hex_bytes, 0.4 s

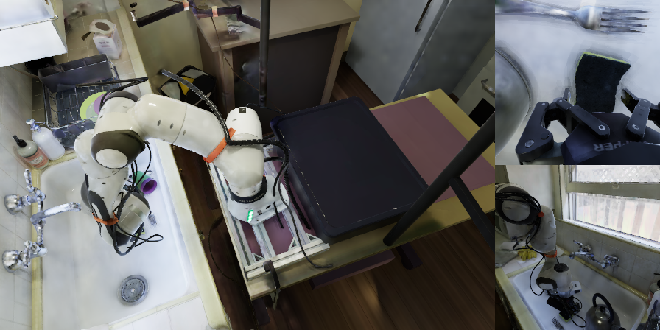R -499 1240 532, -10 99 -1, 59 5 -81, 81. Camera 1079, 0 82 57, 100 0 0

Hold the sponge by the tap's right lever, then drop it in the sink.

8437FC552800800800000
